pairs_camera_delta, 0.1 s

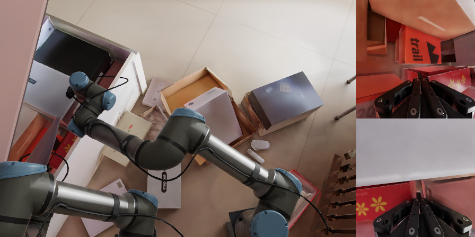R -419 -32 1447, -8 37 92, 55 -76 35, 0. L -598 234 1351, -3 -21 98, 39 -90 -18, 0. Camera 1579, 0 -36 -93

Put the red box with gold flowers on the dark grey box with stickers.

R: position x=-1 y=+1 z=-18 rotation rx=-1.1 ry=-0.3 rz=+1.6 grip=+1 | L: position x=+2 y=-11 z=-12 rotation rx=+5.8 ry=-1.3 rz=+3.1
